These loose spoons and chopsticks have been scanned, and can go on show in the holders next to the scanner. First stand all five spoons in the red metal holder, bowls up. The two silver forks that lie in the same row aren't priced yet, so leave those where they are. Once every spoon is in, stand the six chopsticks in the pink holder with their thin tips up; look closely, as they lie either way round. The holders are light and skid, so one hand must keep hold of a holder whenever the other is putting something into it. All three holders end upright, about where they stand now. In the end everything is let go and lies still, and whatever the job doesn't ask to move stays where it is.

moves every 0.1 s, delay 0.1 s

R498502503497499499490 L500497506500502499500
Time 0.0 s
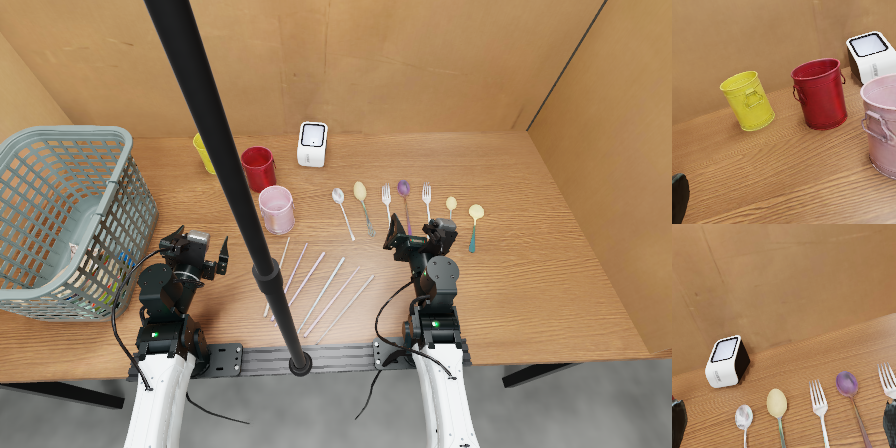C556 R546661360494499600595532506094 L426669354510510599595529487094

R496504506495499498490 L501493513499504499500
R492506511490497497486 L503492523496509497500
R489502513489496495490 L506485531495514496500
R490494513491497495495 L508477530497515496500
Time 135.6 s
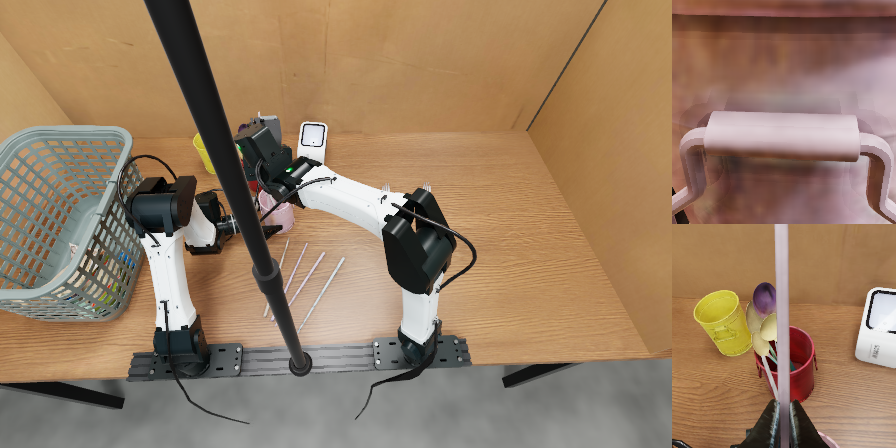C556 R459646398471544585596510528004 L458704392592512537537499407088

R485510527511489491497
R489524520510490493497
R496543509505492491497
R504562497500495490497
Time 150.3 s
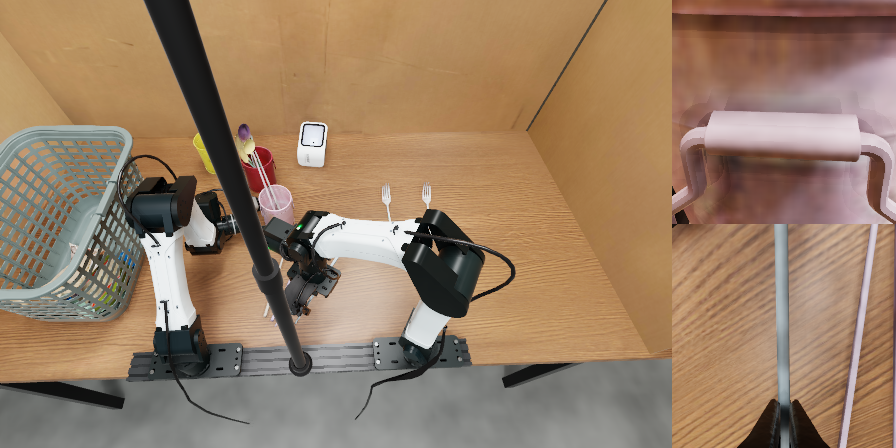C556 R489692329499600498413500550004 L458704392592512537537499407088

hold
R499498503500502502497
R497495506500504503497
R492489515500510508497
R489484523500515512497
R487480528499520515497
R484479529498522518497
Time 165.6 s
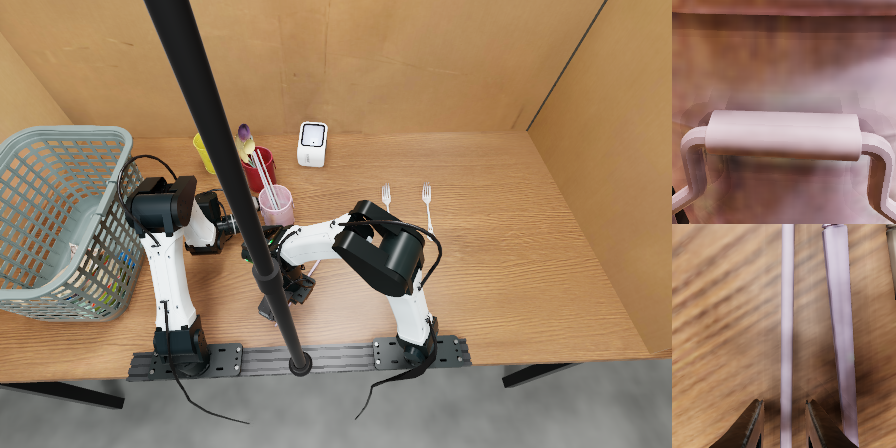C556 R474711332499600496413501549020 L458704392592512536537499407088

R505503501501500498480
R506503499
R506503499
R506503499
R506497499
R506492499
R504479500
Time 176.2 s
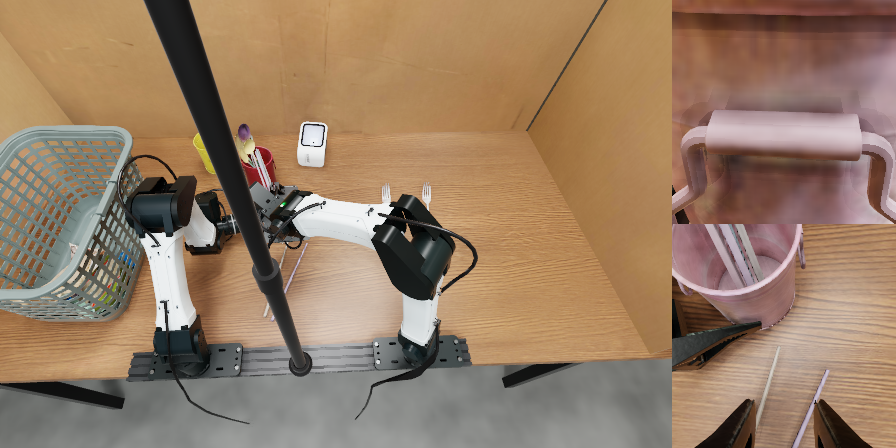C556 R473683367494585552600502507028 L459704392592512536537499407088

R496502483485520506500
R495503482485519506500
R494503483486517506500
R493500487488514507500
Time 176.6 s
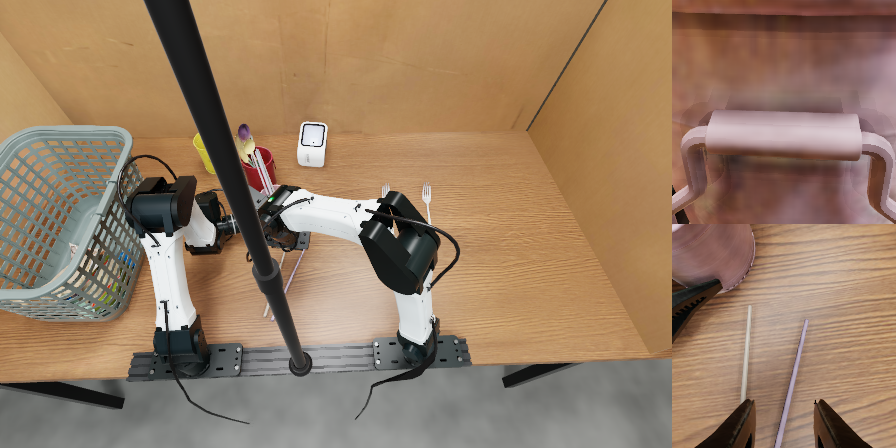C556 R476687359507593535599499485028 L459704392592512536537499407088

R492498489490512506500
R493497491491510505500
R494497493492509505500
R494497494493507504500
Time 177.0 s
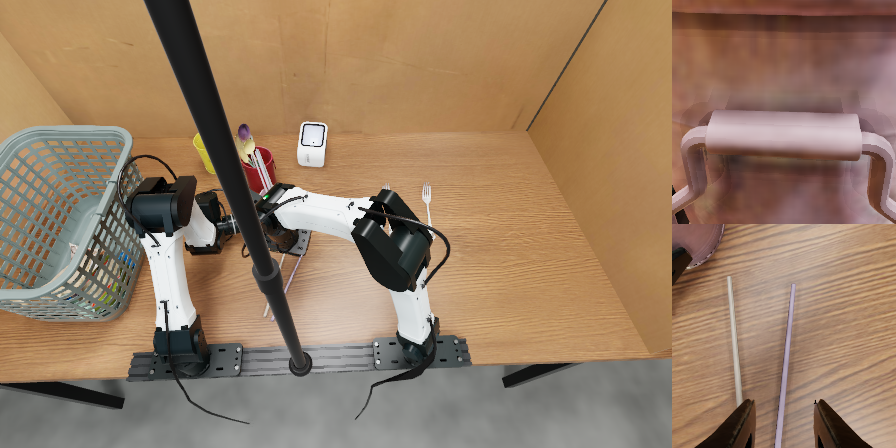C556 R476689356508596526597498476028 L459704392592512536537499407088

R495496495494506504500
R495496496494506504500
R496497496494507503500
R495496498496505503500
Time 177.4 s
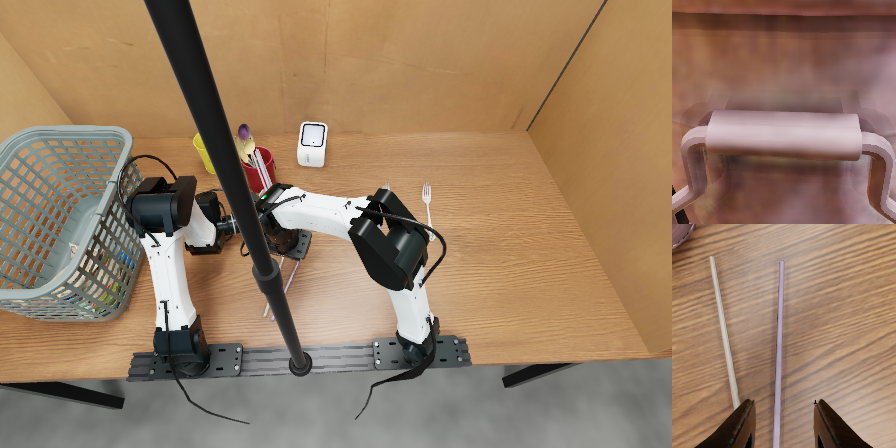C556 R477690353510598520595496470028 L459704392592512536537499407088

R495494501497504504500
R495492503499502504500
R495492503499502503500
R495492503499501503500
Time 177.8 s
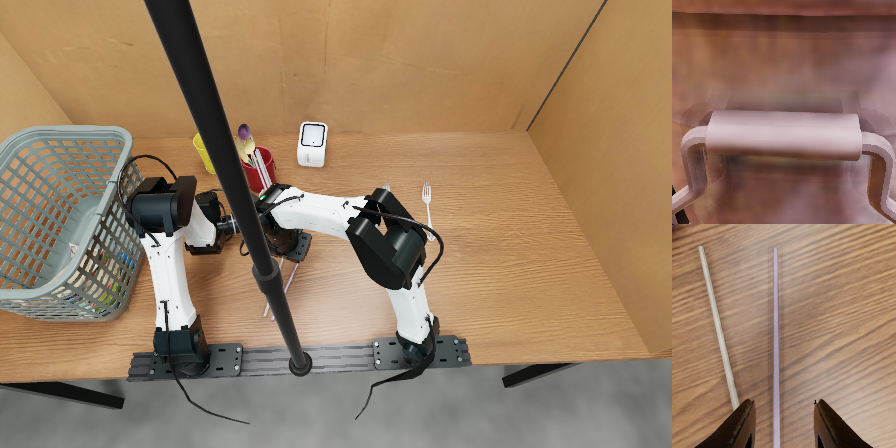C556 R477691352510598517595496468028 L459704392592512536537499407088

R496492504500501503500
R496494503
R498496502
R499496502
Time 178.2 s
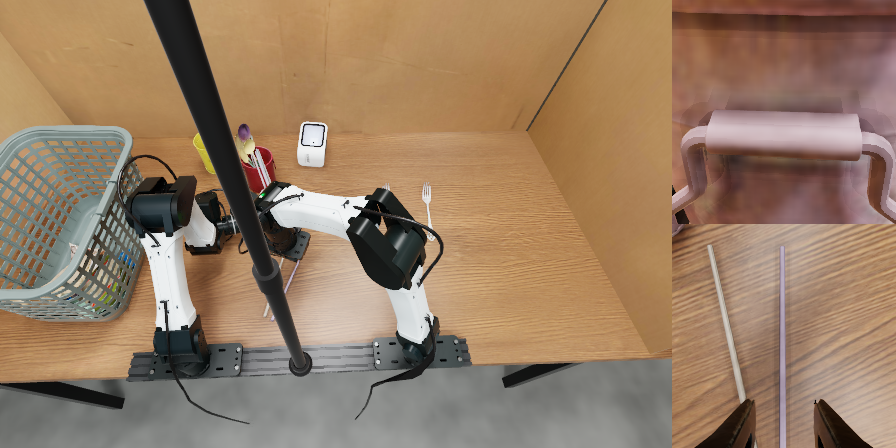C556 R475690352508598516595498468028 L459704392592512536537499407088

R500498502
R501499501
R501499501
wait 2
R501507500497500501500
R501515498494500502500
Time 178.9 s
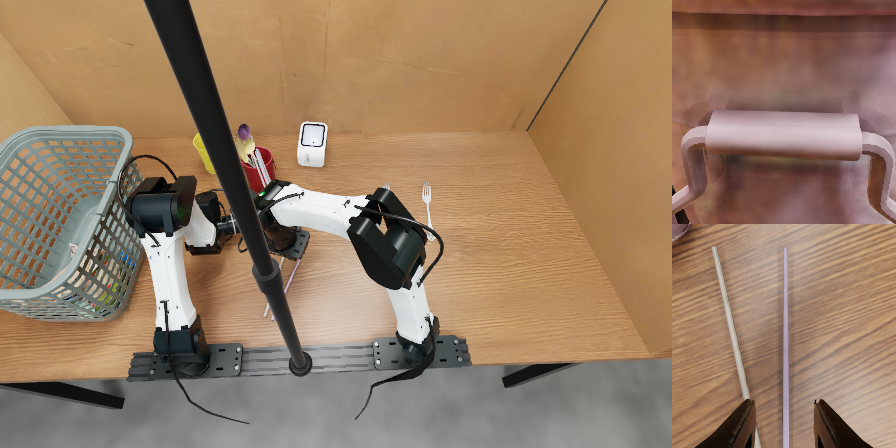C556 R475689352508598516594498467028 L459704392592512536537499407088

R502530496490500503500
R502541492488499503500
R507547487486498500500
R507537486489497499500
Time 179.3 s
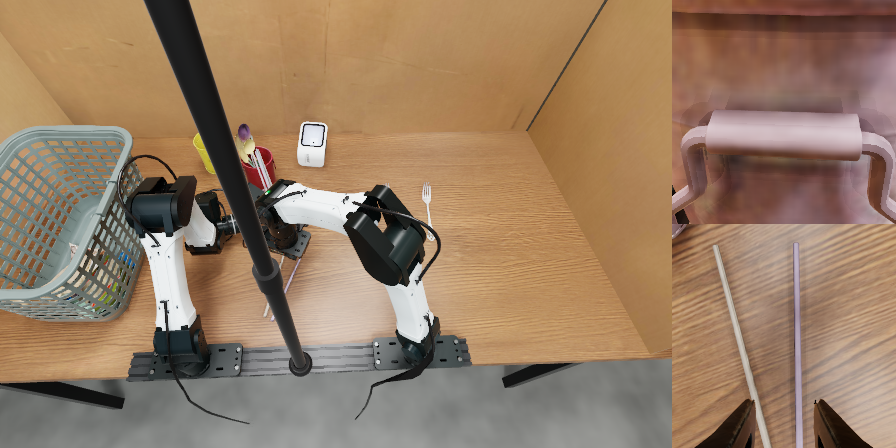C556 R475697354502600508593501464028 L459704392592512536537499407088

R506530488492497499500
R505527490494497499500
R507528490494497498500
R508527490494497498500
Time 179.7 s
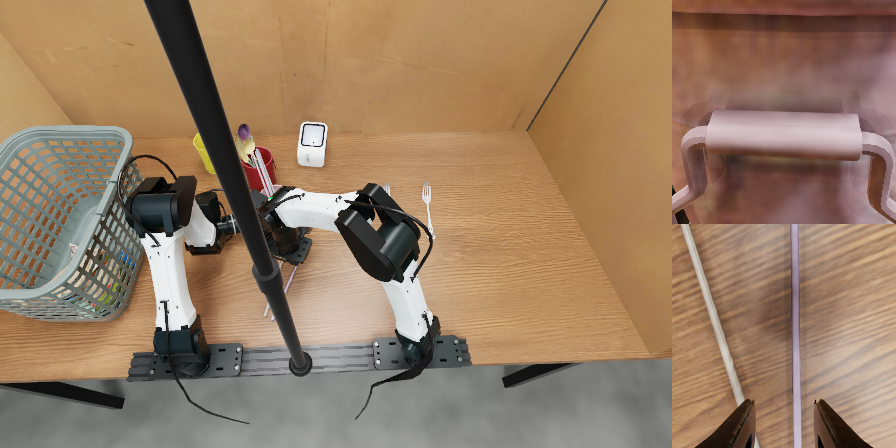C556 R474702353500600504594501465028 L459704392592512536537499407088

R508524490495497498500
R508521491495498498500
R508518491496498497500
R508518492496498497500
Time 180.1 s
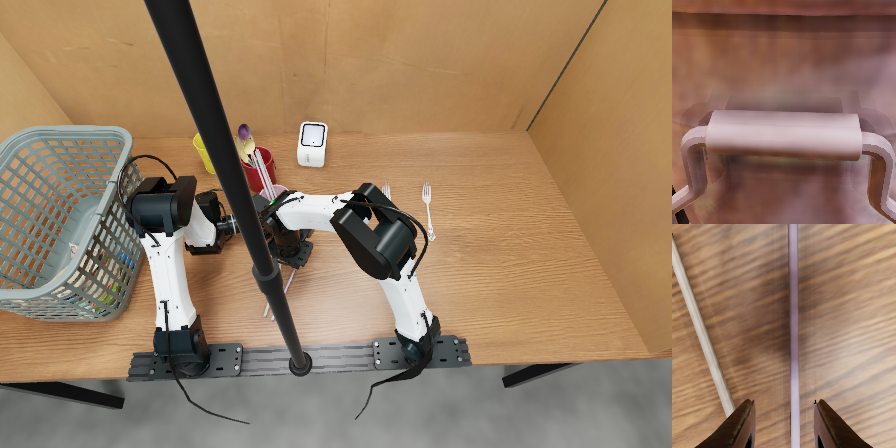C556 R474706352500600502594501465028 L459704392592512536537499407088

R507520492497498497500
R508521492497498497500
R509519491497498497500
R509515491497498497500
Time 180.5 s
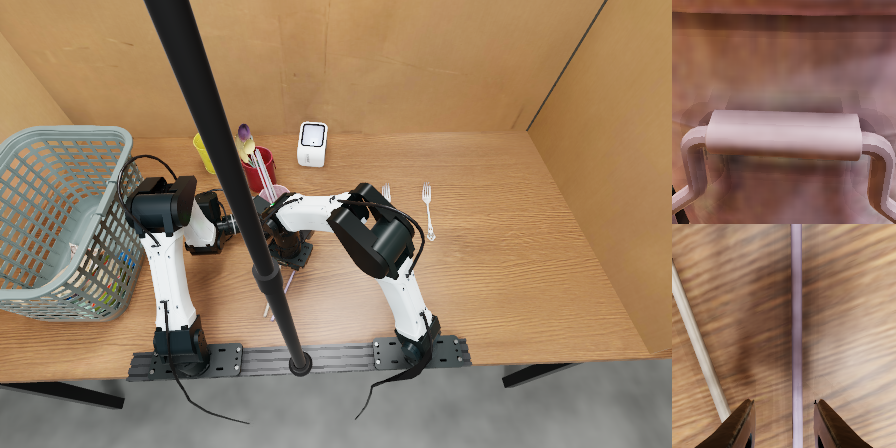C556 R474708352500600502594501465028 L459704392592512536537499407088

R508513492497498497500
R508512492497498497500
R508512492497498497500
R508512492497498497500
R506510493498498498500
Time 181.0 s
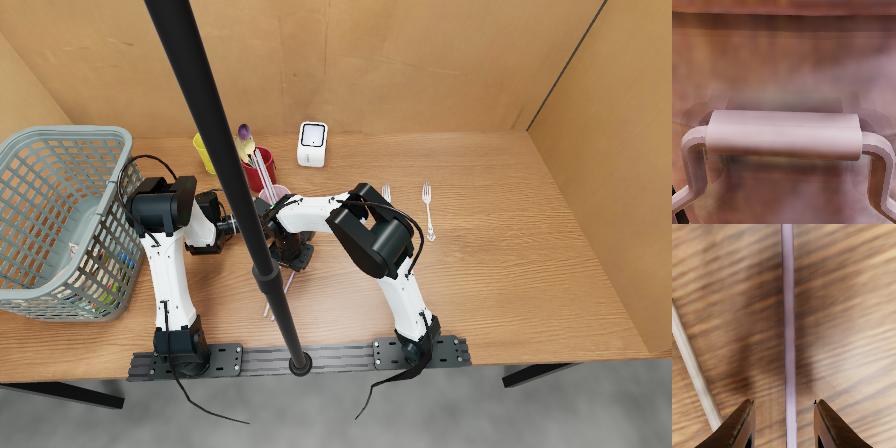C556 R475710352501600501594499465028 L459704392592512536537499407088

R503506496
R501503498
R501502498
R501502498
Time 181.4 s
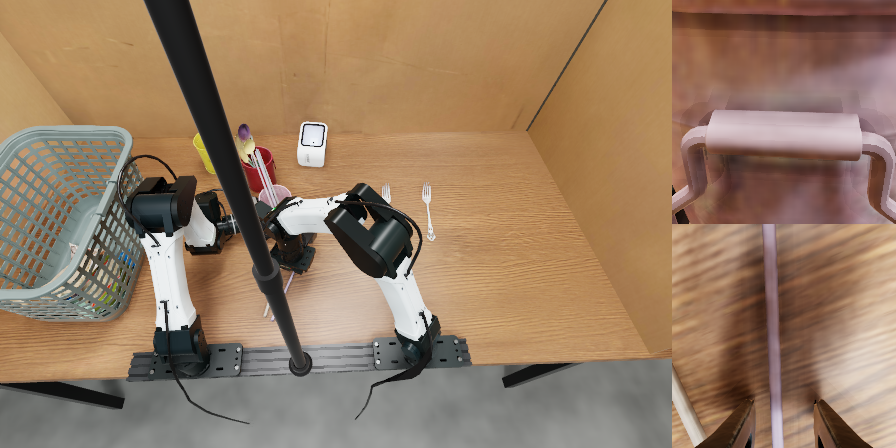C556 R476711351502600500594498466028 L459704392592512536537499407088

R501502498
R501502498
R501502498
R501502498
R501502498
R501502498
R501502498
R501502498499500500472
R501502498499500500472
R503502497499500499493
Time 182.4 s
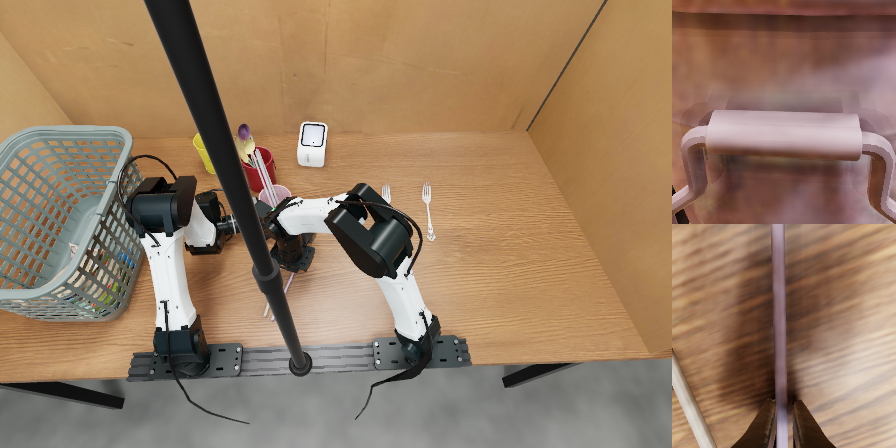C556 R476711351501600500594499467006 L459704392592512536537499407088

R503502498
R503502498
R503502498
R503496498
R503491498
R501477499
R500464500
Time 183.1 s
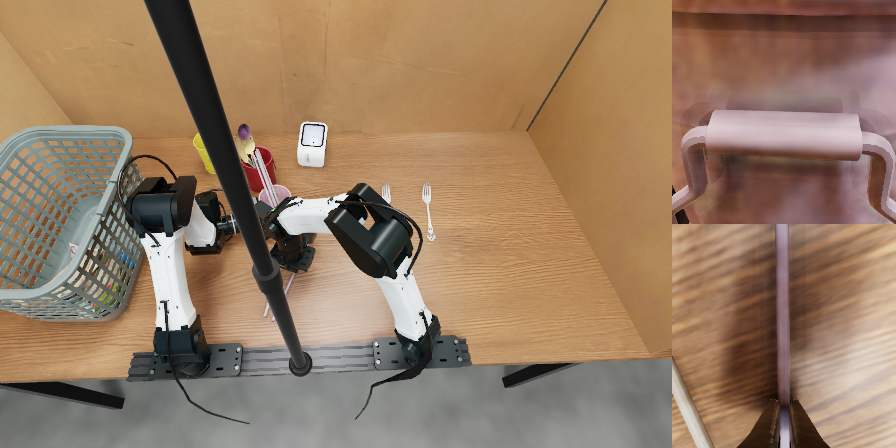C556 R477711350503600498594497467004 L459704392592512536537499407088

R493445506502500503497
R485428512506501507497
R482439515508501509497
R484458513507501509497
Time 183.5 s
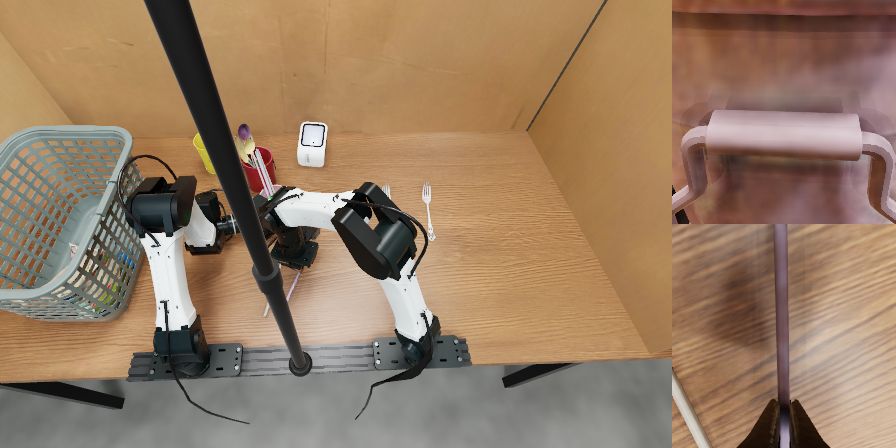C556 R479698349507600495594492467004 L459704392592512536537499407088

R489476509505500506497
R492481506504500504497
R492481507504501505497
R492481507504501505497
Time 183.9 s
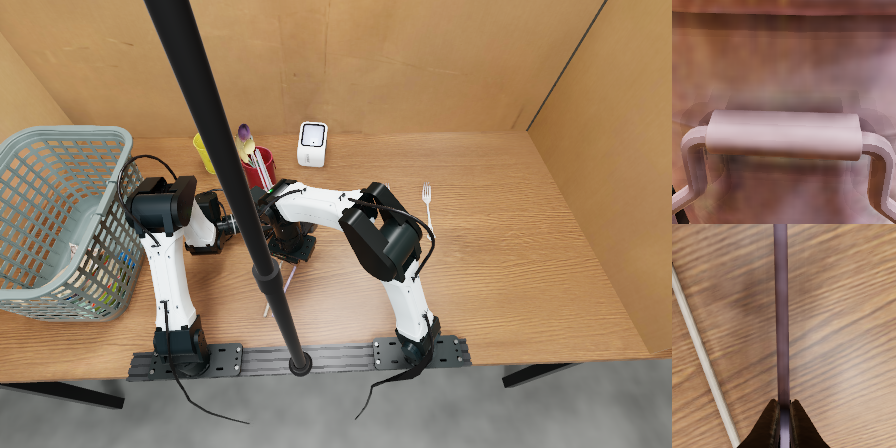C556 R478697349506600496594493467004 L459704392592512536537499407088

R492483506504501504497
R494486505503500503497
R497492503
R500497501
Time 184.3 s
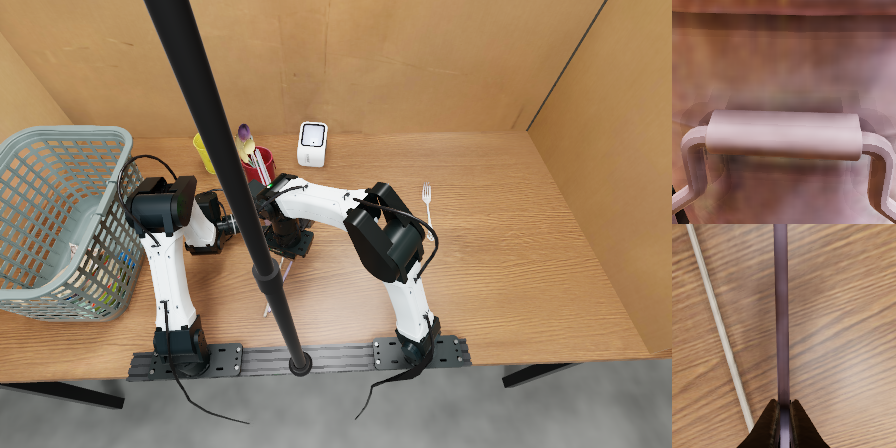C556 R476692351502600499594498467004 L459704392592512536537499407088

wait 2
R499496504503499500497
R497493507505497501497
R494484517511494501497
R492476525516490501497
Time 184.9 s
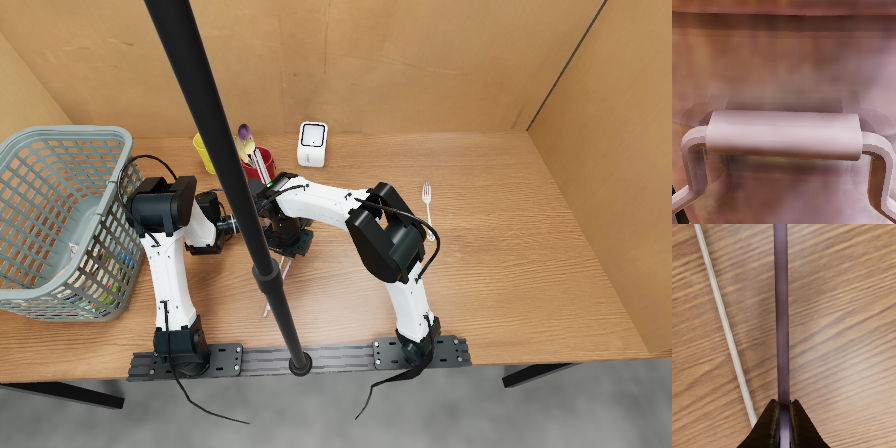C556 R475691352501600500595499468004 L459704392592512536537499407088

R491470532521487500497
R490468535523486500497
R489468536524485499497
R489468535525484498497
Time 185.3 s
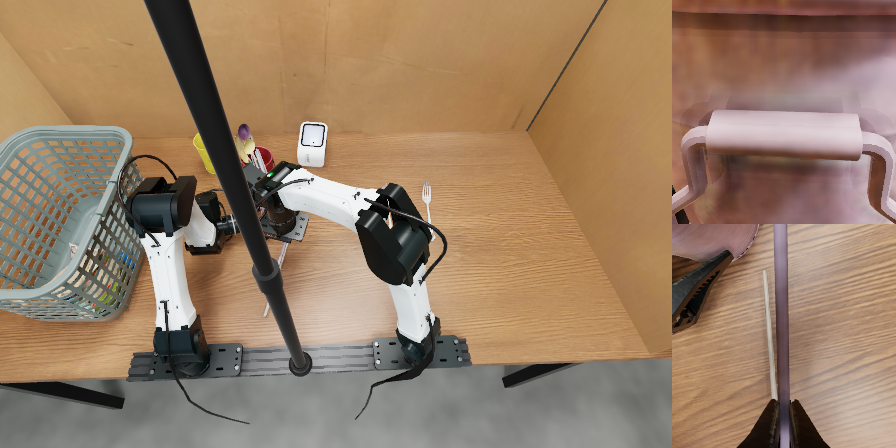C556 R471681362495597522597510480004 L459704392592512536537499407088

R489468534525483498497
R489467534525483497497
R490466534524484497497
R490465534524484497497
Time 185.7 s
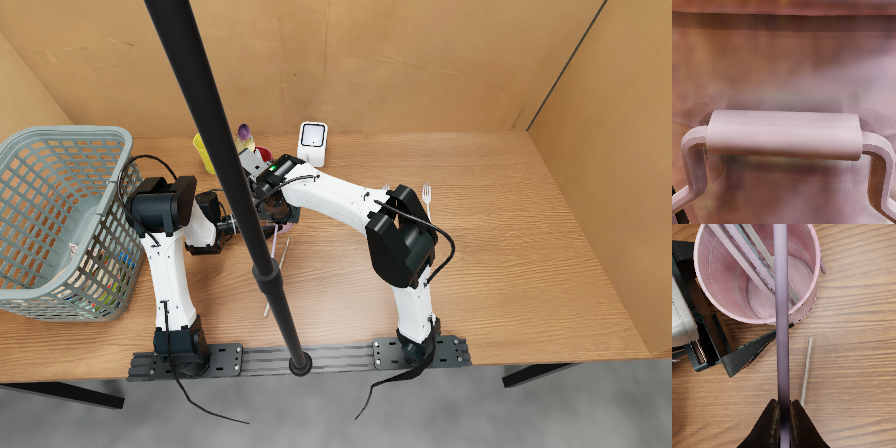C556 R466671373486589544599516499004 L459704392592512536537499407088

R491465534524485497497
R492465534524485496497
R494467534524486496497
R496469535524486495497
